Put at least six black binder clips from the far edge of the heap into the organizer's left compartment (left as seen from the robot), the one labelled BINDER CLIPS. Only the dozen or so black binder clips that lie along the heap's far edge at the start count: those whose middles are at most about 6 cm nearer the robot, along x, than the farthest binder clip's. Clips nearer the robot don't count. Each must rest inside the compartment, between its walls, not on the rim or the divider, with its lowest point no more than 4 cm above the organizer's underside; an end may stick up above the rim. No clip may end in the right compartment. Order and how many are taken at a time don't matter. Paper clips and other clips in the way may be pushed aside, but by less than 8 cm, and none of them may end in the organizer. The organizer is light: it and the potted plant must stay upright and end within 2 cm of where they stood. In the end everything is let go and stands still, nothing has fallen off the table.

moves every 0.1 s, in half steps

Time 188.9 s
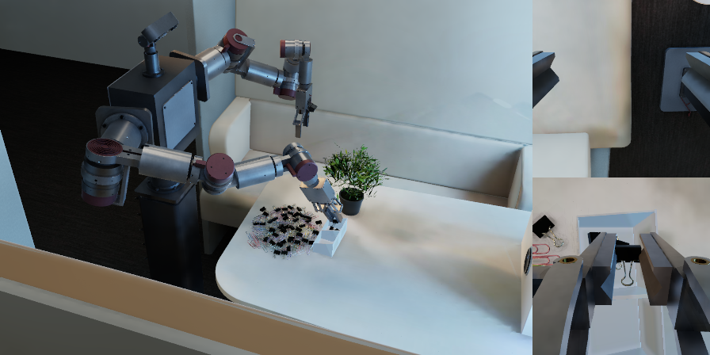C535 R555811622542587524584472454017e463733567 L532802747498600500465500406082e521755792

hold
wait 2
R498512501
R496524501
R496518501
R499516503
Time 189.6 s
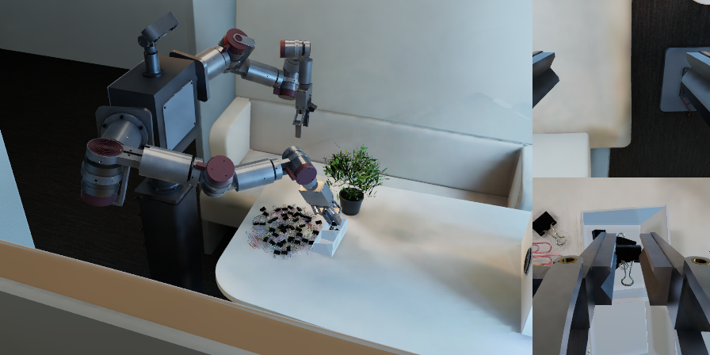C535 R554814622542588524584473453017e463735567 L532802747498600500465500406082e521755792

R503520501
R501524502
R501514502
R501504502500500500514
R501500502500500500510
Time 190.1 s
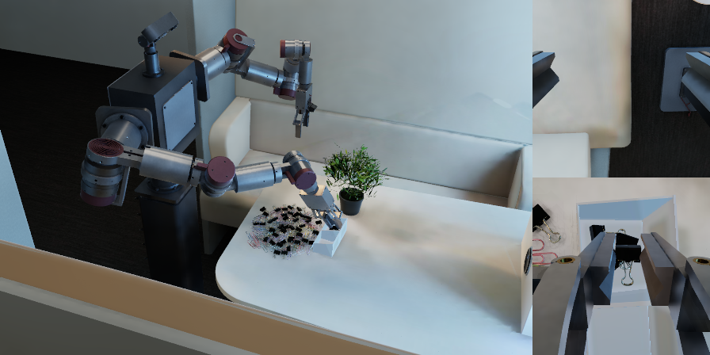C535 R555818622542588524584472453019e462736568 L532802747498600500465500406082e521755792

R498500501500500500507
hold
hold
hold
R500486500
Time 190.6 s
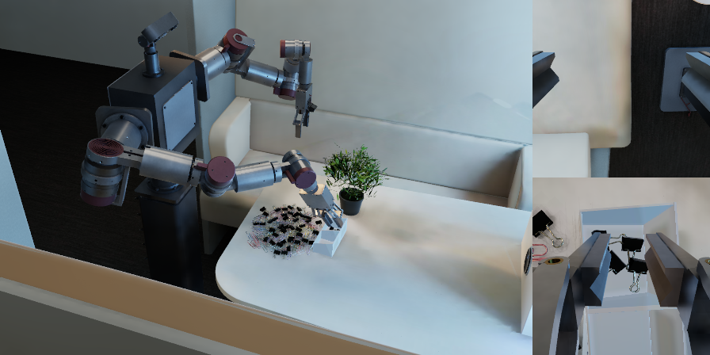C535 R554818623542587524584473453026e462736568 L532802747498600500465500406082e521755792

R497472499
R495456498
R495446493
R498464494
R501488497
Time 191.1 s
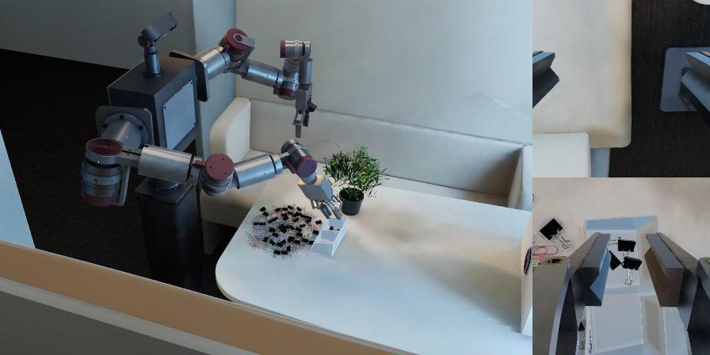C535 R553809623542587525584472454026e463733565 L532802747498600500465500406082e521755792

hold
hold
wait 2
R483508489498496507500e501498496
R441526466497488522500e501502478
R393538444498478537500e501506460
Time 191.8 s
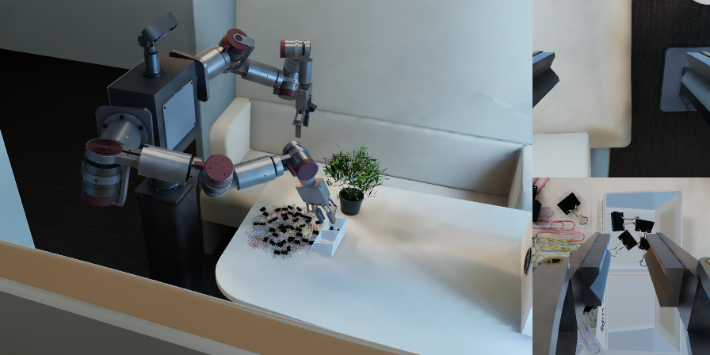C535 R545812618531592525590481461026e463733563 L532802747498600500465500406082e521755792

R367532435503472544500e498508448
R374514443506474540500e497506450
R415502462506482528500e498504469
R465500485504494511500e500502487
R493500498
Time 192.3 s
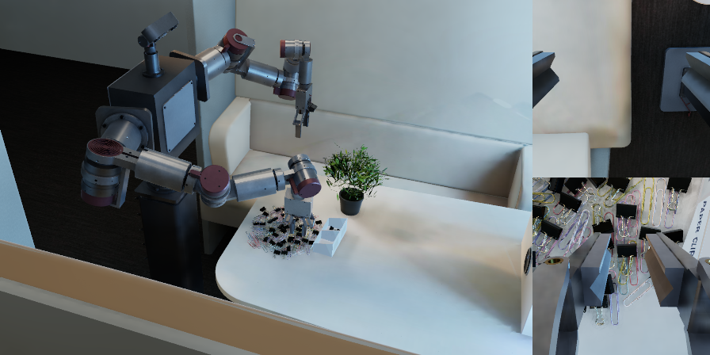C535 R523815609503595531597505476026e463734554 L532802747498600500465500406082e521755792

hold
hold
hold
R499512503
R500522506497500499500
R499528509
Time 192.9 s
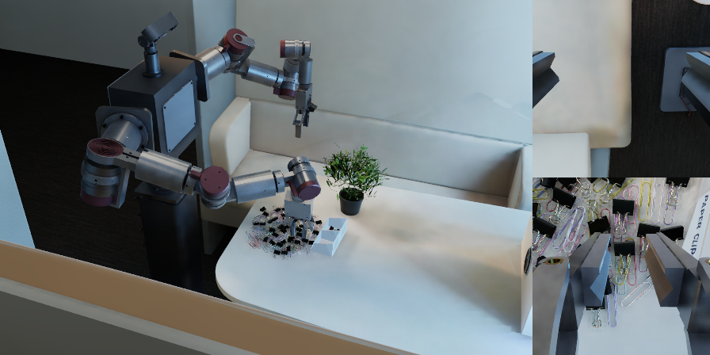C535 R524817609504595531597504475026e463735554 L532802747498600500465500406082e521755792

R498520507496500499500
R497518503
R499520503
R499522503
R498522501
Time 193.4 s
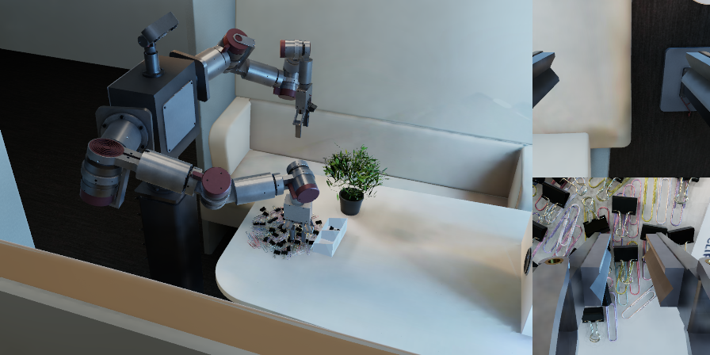C535 R523822610504596529597503475026e462737556 L532802747498600500465500406082e521755792

R500514500
R500506500
R500502500500500500481
R500500500500500500481
R500500500500500500489
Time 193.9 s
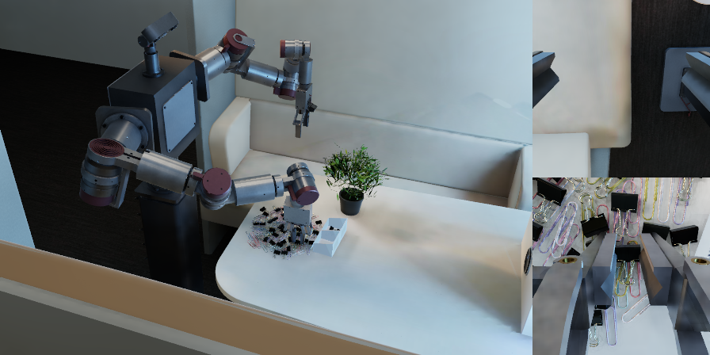C535 R523824610504596529597504475017e462737556 L532802747498600500465500406082e521755792

R500500500500500500491
R500502500500500500491
R500502500500500500491
R499488498
R499476496
R500442500
R503414501
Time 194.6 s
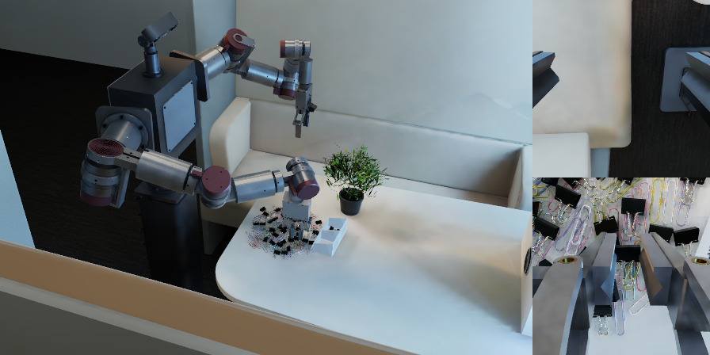C535 R522818610503596529597505475017e463735556 L532802747498600500465500406082e521755792

R504442501
R504480501
hold
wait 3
R519504506501504496490e500502506
R566508519498516482490e501504521
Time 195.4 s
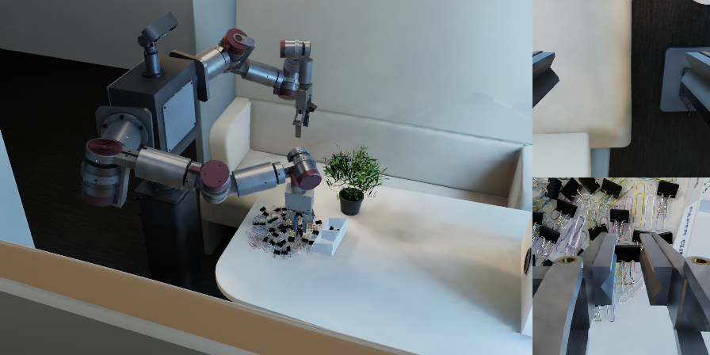C535 R527812610508596528596500472017e463732556 L532802747498600500465500406082e521755792

R615506536496526465490e499508534
R635494552499528456490e499508545
R621482555502522459490e498508543
R579482542503512471490e499504532
R529492522502504489490e499502515
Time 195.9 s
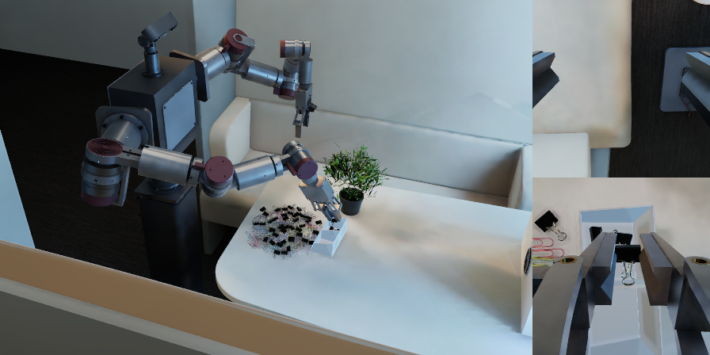C535 R554809621541588524584473454017e463733564 L532802747498600500465500406082e521755792

R505498507
hold
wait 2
R501512502
R499524504
R498524507
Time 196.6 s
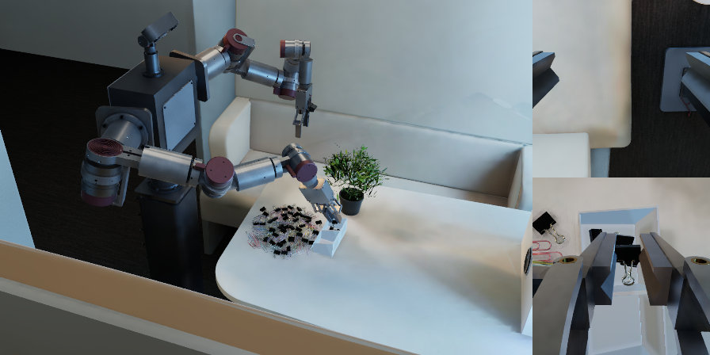C535 R554812622542587524584472454017e463734565 L532802747498600500465500406082e521755792

R500524506
R501524504
R501524504
R501520502
R499510503500500500514
